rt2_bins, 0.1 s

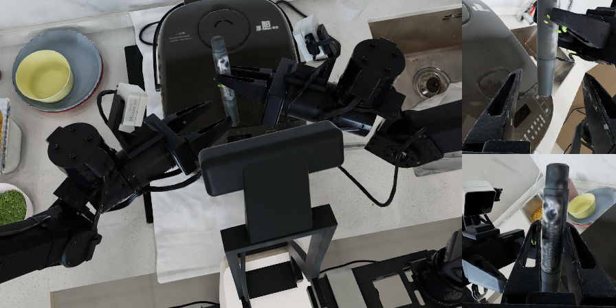R 329 -9 332, 53 85 -3, 68 -45 -58, 19. L 289 25 303, 39 -91 -9, -70 -36 62, 53. Camera 109 42 789, 24 -6 -97, -23 -97 0

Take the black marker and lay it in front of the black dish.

0 128 128 128 128 128 128 238 130 124 128 128 128 127 144
